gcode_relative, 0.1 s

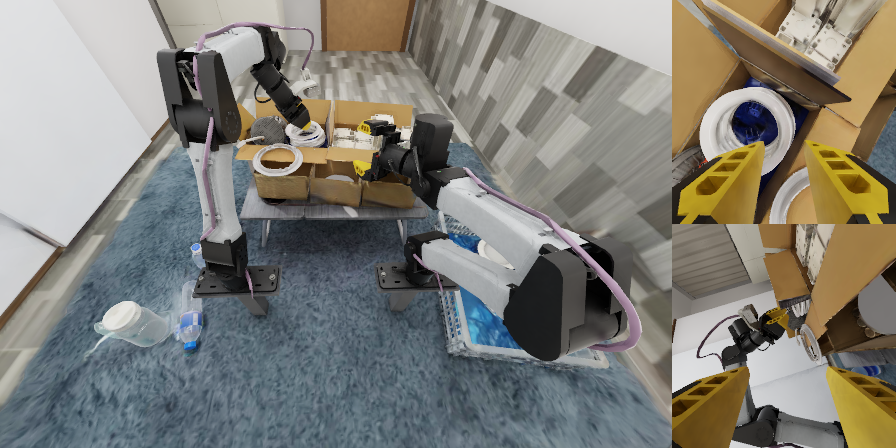R 250 -86 473, 71 68 -17, -29 6 -96, 78. L 425 69 441, 16 -48 -86, -90 -44 8, 39. Camera -248 -3 799, 61 -3 -79, -3 -100 2

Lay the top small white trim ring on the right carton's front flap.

T1 G91 G1 X1.4 Y0.6 Z-0.4 A0.0 B0.2 C-0.1 S77.6
T2 G91 G1 X0.7 Y-0.5 Z-0.8 A0.0 B0.0 C0.0 S38.0
